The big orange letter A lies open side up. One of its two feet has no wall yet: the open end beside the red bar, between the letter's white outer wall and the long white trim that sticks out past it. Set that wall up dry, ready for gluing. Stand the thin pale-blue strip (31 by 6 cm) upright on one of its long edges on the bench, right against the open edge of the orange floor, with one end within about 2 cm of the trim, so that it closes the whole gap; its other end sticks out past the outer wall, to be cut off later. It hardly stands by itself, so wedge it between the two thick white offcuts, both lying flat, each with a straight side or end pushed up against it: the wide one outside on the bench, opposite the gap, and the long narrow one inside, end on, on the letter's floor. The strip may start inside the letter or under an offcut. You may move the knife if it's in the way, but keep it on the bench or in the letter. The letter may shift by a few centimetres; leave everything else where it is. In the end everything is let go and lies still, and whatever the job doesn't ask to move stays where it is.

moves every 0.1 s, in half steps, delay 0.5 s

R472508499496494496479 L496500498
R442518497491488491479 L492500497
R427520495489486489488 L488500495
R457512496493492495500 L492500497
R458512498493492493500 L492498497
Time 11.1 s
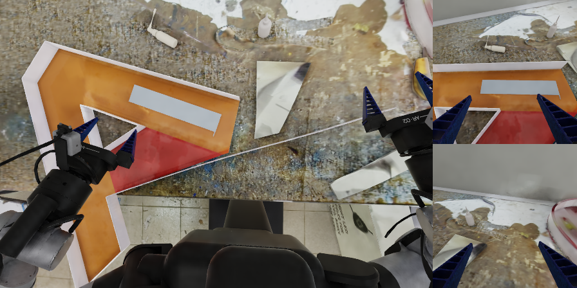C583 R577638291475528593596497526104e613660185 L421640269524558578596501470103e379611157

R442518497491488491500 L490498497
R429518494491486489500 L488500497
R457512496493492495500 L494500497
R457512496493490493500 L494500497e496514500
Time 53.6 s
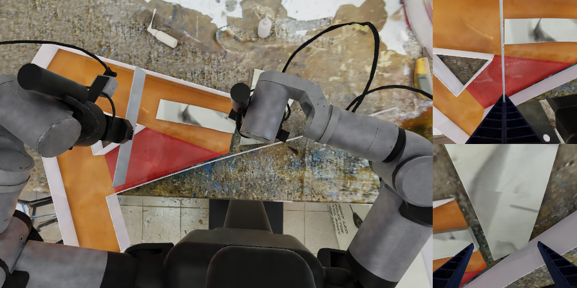C583 R508683269500600500591500458101e567609245 L424649264500600501598500479002e394589212

R515494513498522504500 L541510512
R517500513498522504500 L543512512
R524502516496530504500 L560514517
R519502514498522502500 L545510512
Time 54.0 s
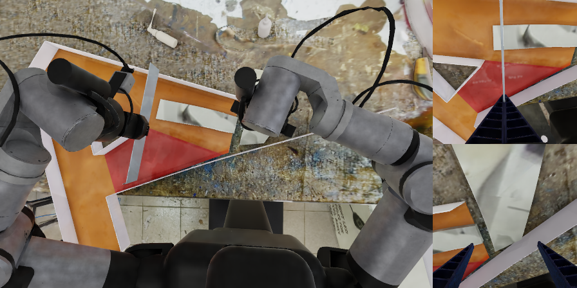C583 R510673272500600500590500456101e567605244 L433651267501600500598500479002e398586216

R522506516498522502500 L543510514
R528508520498530504500 L558514519
R526508516498524502500 L545512512
R523508514496522502500 L543512512
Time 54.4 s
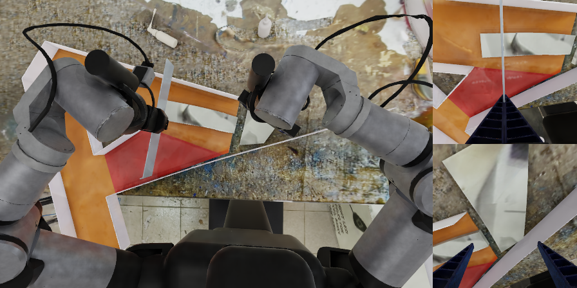C583 R513671275497600499580502440101e570604243 L443654270500600500598500479002e406584221

R528508520496530504500 L560514519
R526508516498522502500 L547510514
R523508514498522502500 L543510514
R528508520498530504500 L558514517
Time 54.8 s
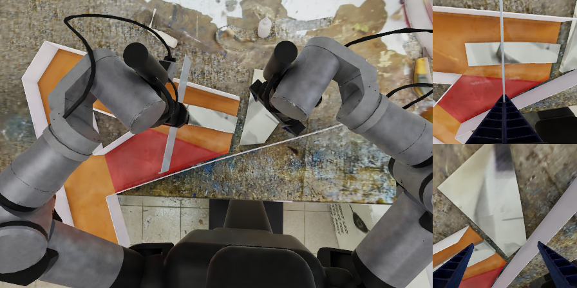C583 R517672278494600499568503427101e574605242 L454656273500600500598500479002e414583227

R526508516498522502500 L547512512
R524508516498522502500 L545510514
R528510520496530504500 L558514519
R526508516496524502500 L547512512
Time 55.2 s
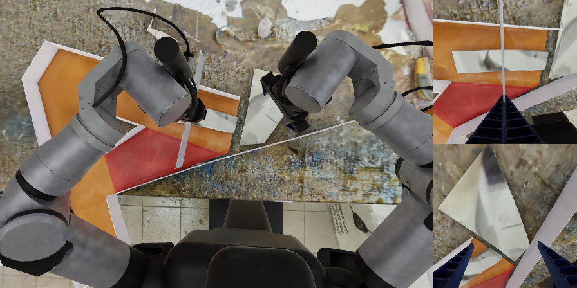C583 R522673281492600498555503416101e577606241 L463658276500600500598500479002e422584231

R524508516498524502500 L545510514
R528508520498530504500 L560514517e552530525
R525508514498522502500 L545512512e538528521
R523508514498522502500 L545512512
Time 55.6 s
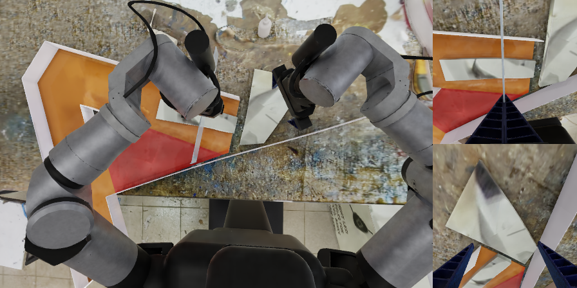C583 R526674285489599499539504408101e581607240 L474661279499600500598500479002e431586235

R528510520498530504500 L553514513507500491498
R523508514498520502500 L546512498503502488498
R510504503498506500500 L510502497
hold
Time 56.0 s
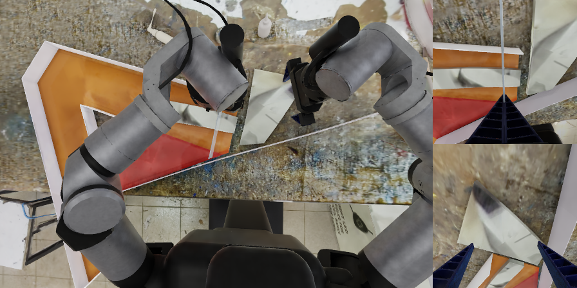C583 R531675289486599500521503402101e584608238 L484663282499600500598501479002e440590239

hold
R502504498
R502504498
hold
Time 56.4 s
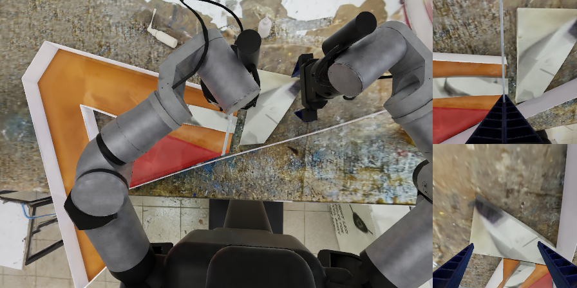C583 R535676292485599501507503400101e586608237 L492665284503600503598497479002e441596243

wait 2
R509508507498510502500 L515510511491500485498
R517514514498522504500 L528520522483500471498
R524516516498524504500 L520536518488498481498
R519514514500520502500 L512538505493500493498
R515510513500516502500 L510534499
R513508509500512502500 L506528497
R511506509500510502500 L504524498
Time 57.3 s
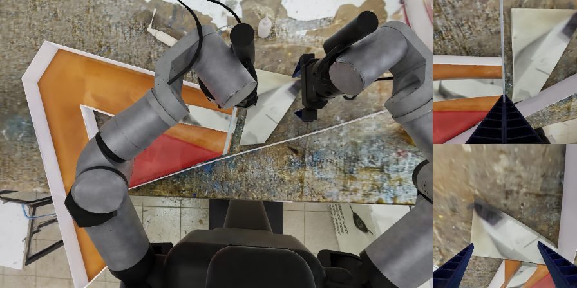C583 R536678292484599501502501400101e586609237 L494666285511599499597489478002e440598244

R509504507500508500500 L504520498
R509504505500508500500 L502516498
R509504505500506500500 L502514498
R509504505500506500500 L502514498
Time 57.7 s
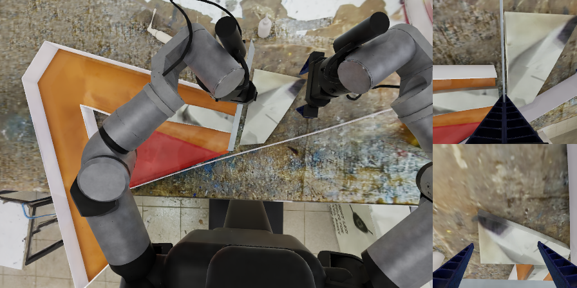C583 R539680295482598503488501401101e588610236 L496673287519598496596481479002e438603246

R507502505500506502500 L502514498
R507502505 L504514500
R507500505500504500500 L504512500
R502500504 L502506498
